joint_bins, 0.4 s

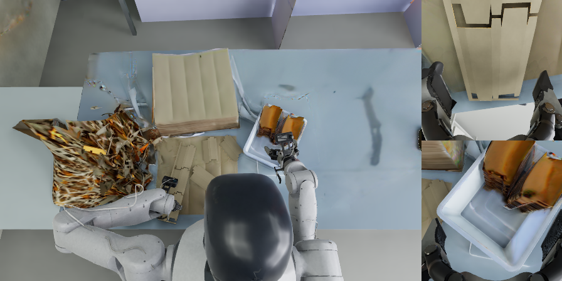R joints -88 -78 92 -126 -76 -4 64, 457 -237 212, 80 15 -59, 19 -98 1, 121. L joints 35 -23 9 -123 10 44 -41, 213 259 30, 7 -1 -100, -23 -97 -1, 99. Camera 72 52 1338, 34 1 -94, 0 -100 -1

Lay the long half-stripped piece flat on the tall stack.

128 128 128 128 128 128 128 255 132 123 129 136 127 126 133 207
